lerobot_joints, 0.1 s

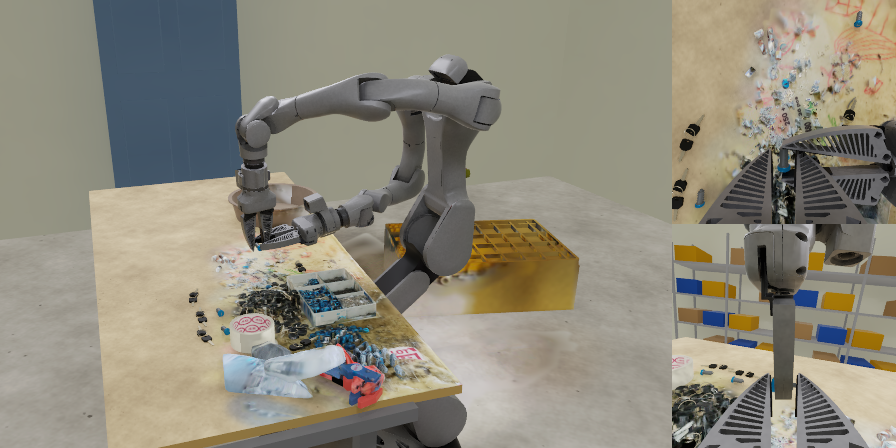R joints -96 -16 -38 -117 3 -17 -30, 567 3 126, 98 16 -13, 18 -98 11, 32. L joints -19 3 123 -54 -61 47 -61, 579 6 125, -4 -12 -99, -98 -18 6, 29. Camera 960 1686 808, -32 -88 -34, -94 34 0
{"right_j1.pos": -96.4, "right_j2.pos": -15.6, "right_j3.pos": -37.7, "right_j4.pos": -116.9, "right_j5.pos": 2.6, "right_j6.pos": -17.2, "right_j7.pos": -30.5, "right_grip.pos": 27, "left_j1.pos": -19.5, "left_j2.pos": 2.6, "left_j3.pos": 123.5, "left_j4.pos": -53.9, "left_j5.pos": -60.5, "left_j6.pos": 47.0, "left_j7.pos": -60.7, "left_grip.pos": 24}

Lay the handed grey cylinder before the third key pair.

{"right_j1.pos": -96.4, "right_j2.pos": -15.6, "right_j3.pos": -37.7, "right_j4.pos": -116.8, "right_j5.pos": 2.6, "right_j6.pos": -17.2, "right_j7.pos": -30.5, "right_grip.pos": 21, "left_j1.pos": -19.6, "left_j2.pos": 3.1, "left_j3.pos": 123.4, "left_j4.pos": -54.4, "left_j5.pos": -60.9, "left_j6.pos": 46.7, "left_j7.pos": -60.3, "left_grip.pos": 9}
